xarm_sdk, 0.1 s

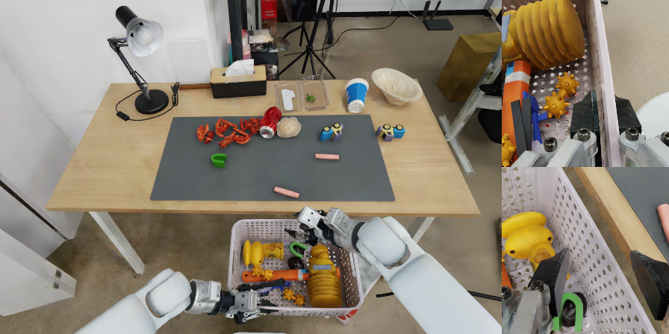R 423 -83 68, 50 56 -66, 84 -49 23, 50. L 214 -29 -18, 4 -82 -57, -99 3 -10, 4. Camera -3 -14 863, 62 5 -78, 2 -100 -5
right.set_servo_cartesian([423.1, -83.0, 67.6, 160.6, -45.6, 74.2])
right.set_gripper_position(431)
left.set_servo_cartesian([214.3, -29.4, -17.6, -170.1, -54.5, -99.6])
left.set_gripper_position(31)

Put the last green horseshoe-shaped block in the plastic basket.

right.set_servo_cartesian([458.3, -60.8, 102.7, 158.9, -49.9, 80.4])
right.set_gripper_position(443)
left.set_servo_cartesian([214.2, -29.5, -17.7, -170.0, -54.6, -99.7])
left.set_gripper_position(0)
